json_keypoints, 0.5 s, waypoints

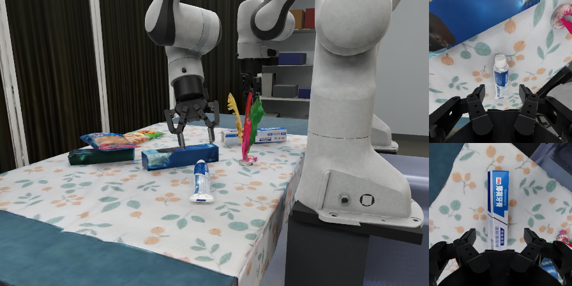R 305 -155 133, -3 0 -100, -58 81 2, 85. L 323 210 92, -34 35 -87, -89 -43 17, 60. Camera -31 873 282, 41 -88 -25, -91 -42 -1
{"right": {"points": [308.7, -155.0, 252.8, 335.5, -197.7, 131.9, 274.4, -112.6, 133.8]}, "left": {"points": [364.0, 167.7, 196.5, 287.8, 192.8, 98.7, 358.9, 227.1, 84.9]}}

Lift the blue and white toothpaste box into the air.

{"right": {"points": [306.3, -160.6, 227.0, 331.2, -206.0, 106.8, 271.7, -119.9, 107.5]}, "left": {"points": [364.1, 167.7, 196.2, 287.9, 192.8, 98.3, 358.9, 227.0, 84.6]}}
